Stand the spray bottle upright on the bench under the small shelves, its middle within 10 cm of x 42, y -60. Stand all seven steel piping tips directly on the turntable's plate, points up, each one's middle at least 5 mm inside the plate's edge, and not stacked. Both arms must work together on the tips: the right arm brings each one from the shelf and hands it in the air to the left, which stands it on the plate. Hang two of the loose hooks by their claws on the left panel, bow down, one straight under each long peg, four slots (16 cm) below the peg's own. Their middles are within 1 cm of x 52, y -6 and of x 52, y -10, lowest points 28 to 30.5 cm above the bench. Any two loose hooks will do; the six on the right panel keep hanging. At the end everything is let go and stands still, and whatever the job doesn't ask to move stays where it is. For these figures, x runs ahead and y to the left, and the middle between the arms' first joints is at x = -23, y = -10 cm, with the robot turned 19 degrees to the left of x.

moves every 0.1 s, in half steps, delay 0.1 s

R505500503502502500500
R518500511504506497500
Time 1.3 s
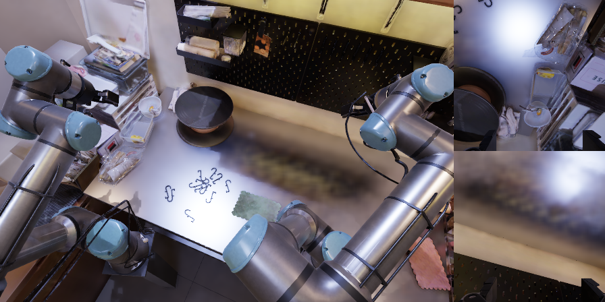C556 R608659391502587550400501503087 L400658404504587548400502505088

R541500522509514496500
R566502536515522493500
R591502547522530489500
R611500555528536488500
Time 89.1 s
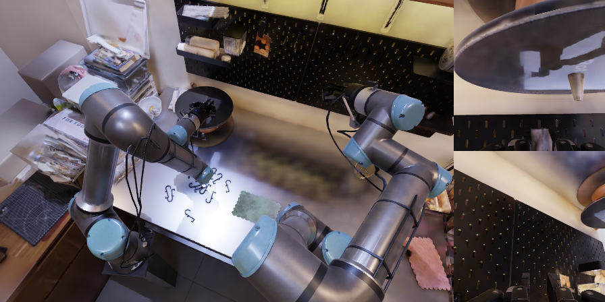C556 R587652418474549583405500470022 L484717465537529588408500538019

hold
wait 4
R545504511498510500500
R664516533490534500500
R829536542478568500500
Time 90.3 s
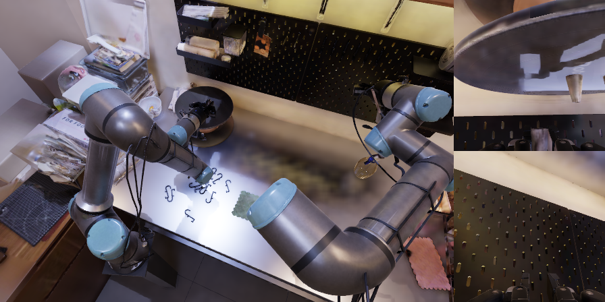C556 R622656423495555583400499495022 L483717465536529588408500538019

R711530484488544500500
R802550448482562504500
R737540453486550503500
R813556415482566504500
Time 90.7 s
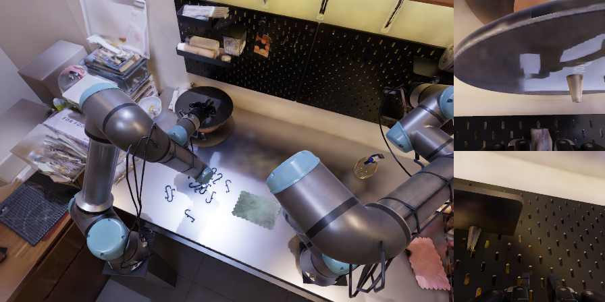C556 R654660421513561578402499518022 L483717465536529588408500538019

R740546428486552503500
R721544421488548502500
R649532442492532502500
R596520460494520501500
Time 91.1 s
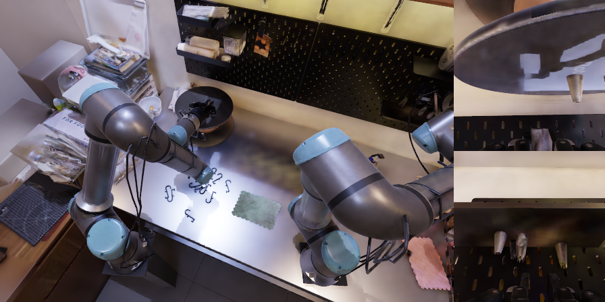C556 R685666413529566570408499540022 L483717465536529588408500538019

R553512477496512501500
R526506489
R513502495
R505502497
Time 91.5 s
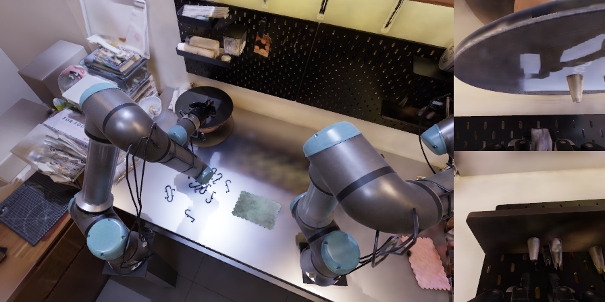C556 R694668409534567566411500546022 L483717465536529588408500538019

hold
hold
hold
hold
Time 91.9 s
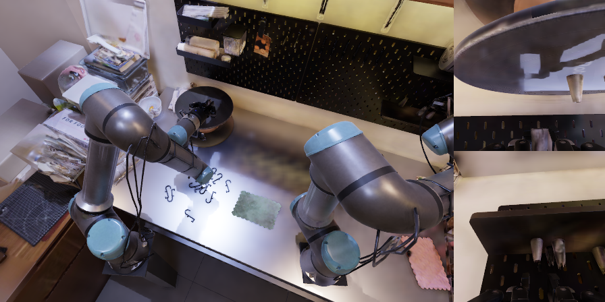C556 R694668409534567566411500546022 L483717465536529588408500538019

hold
R502508510 L500510500
R505516517 L500520500
R509524525 L500532500
R512530528 L500544500
R511524522 L500536500
R511528522 L500538500
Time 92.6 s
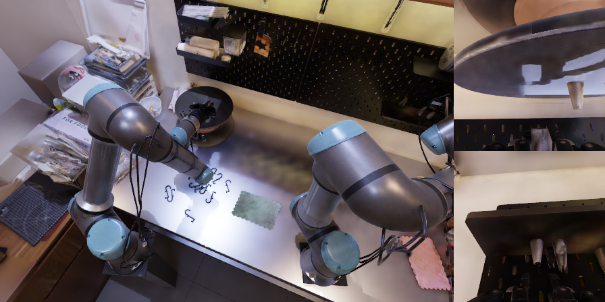C556 R695670411534567566411500546022 L483720465536529588408500538019

R511530522 L500540500
R510536520 L500544500
R508542519 L500546500
R505538513 L500540502
